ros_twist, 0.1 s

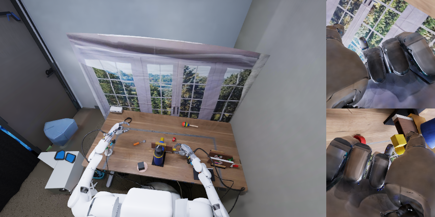R 522 -148 98, 11 76 -65, -99 14 0, 31, tips -46 -148 227, -42 -187 226, -17 -148 123, 4 -150 118, 19 -160 112. L 598 266 302, 29 -89 -34, 95 31 -1, 32, tips -69 139 224, -69 180 224, -34 144 124, -13 145 122, 3 152 113. Camera -98 -29 1280, 69 1 -72, 5 -100 4

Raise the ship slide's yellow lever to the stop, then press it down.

right_twist: {linear: {x: -0.005, y: 0.011, z: -0.007}, angular: {x: 0.00, y: 0.00, z: 0.00}}
right_gripper: {position: 0.030}
right_thumb: {thumb_x: 0.000, thumb_y: 0.000, thumb_z: 0.000}
right_index: {index_x: 0.000, index_y: 0.000, index_z: 0.000}
right_middle: {middle_x: 0.000, middle_y: 0.000, middle_z: 0.000}
right_ring: {ring_x: 0.000, ring_y: 0.000, ring_z: 0.000}
right_little: {little_x: 0.000, little_y: 0.000, little_z: 0.000}
left_twist: {linear: {x: 0.000, y: 0.000, z: 0.000}, angular: {x: 0.00, y: 0.00, z: 0.00}}
left_gripper: {position: 0.034}
left_thumb: {thumb_x: 0.000, thumb_y: 0.000, thumb_z: 0.000}
left_index: {index_x: 0.000, index_y: 0.000, index_z: 0.000}
left_middle: {middle_x: 0.000, middle_y: 0.000, middle_z: 0.000}
left_ring: {ring_x: 0.000, ring_y: 0.000, ring_z: 0.000}
left_little: {little_x: 0.000, little_y: 0.000, little_z: 0.000}
